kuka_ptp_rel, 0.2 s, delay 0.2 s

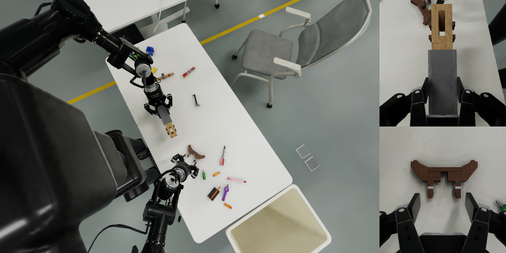R joints 11 -17 30 82 54 -27 28, 287 -128 37, 45 22 -87, 44 -90 0, 65. L joints -55 33 2 -82 -28 10 37, 274 133 108, -2 -51 -86, -100 5 0, 47. Camera 280 -142 846, 11 21 -97, 89 -46 0

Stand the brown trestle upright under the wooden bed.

R: PTP_REL {A1 0.26, A2 0.48, A3 0.07, A4 -0.92, A5 -0.23, A6 0.04, A7 -0.45}
R: GRIP(66.1)
L: PTP_REL {A1 -0.08, A2 0.00, A3 -0.04, A4 0.10, A5 -0.04, A6 -0.03, A7 0.14}
L: GRIP(35.4)
